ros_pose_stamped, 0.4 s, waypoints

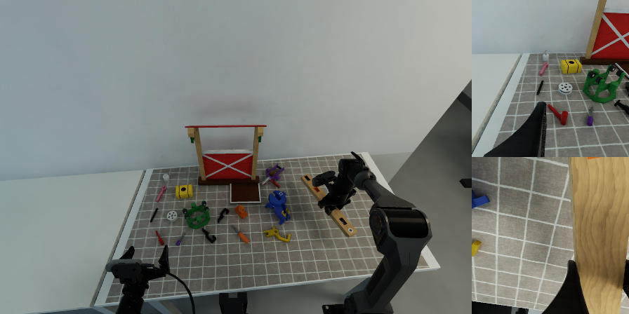R 328 -339 92, -7 -5 -100, 32 -95 3, 36. L 192 296 149, 96 -7 -28, -5 -100 7, 100. Camera -101 43 889, 67 -4 -75, -6 -100 0
right_pose: {position: {x: 0.3282, y: -0.3391, z: 0.0923}, orientation: {x: 0.986, y: 0.160, z: -0.039, w: 0.020}}
right_gripper: {position: 0.0360}
left_pose: {position: {x: 0.1924, y: 0.2956, z: 0.1486}, orientation: {x: 0.799, y: -0.001, z: 0.599, w: 0.044}}
left_gripper: {position: 0.0998}

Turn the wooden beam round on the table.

right_pose: {position: {x: 0.2738, y: -0.3709, z: 0.0912}, orientation: {x: 0.904, y: 0.427, z: -0.034, w: 0.011}}
right_gripper: {position: 0.0000}
left_pose: {position: {x: 0.1924, y: 0.2956, z: 0.1487}, orientation: {x: 0.799, y: 0.000, z: 0.599, w: 0.044}}
